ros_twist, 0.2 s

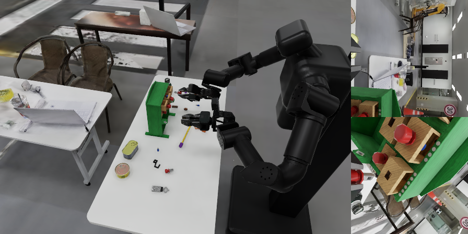R 558 -110 209, 89 -30 -34, 1 -74 67, 20. L 479 166 268, 99 5 -11, 5 -100 1, 18. Camera 330 950 1042, 17 -70 -69, -97 -24 0

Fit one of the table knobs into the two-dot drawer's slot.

right_twist: {linear: {x: -0.001, y: 0.022, z: 0.022}, angular: {x: -0.09, y: 0.03, z: 0.07}}
right_gripper: {position: 0.000}
left_twist: {linear: {x: 0.000, y: -0.002, z: 0.000}, angular: {x: 0.00, y: 0.00, z: 0.00}}
left_gripper: {position: 0.019}
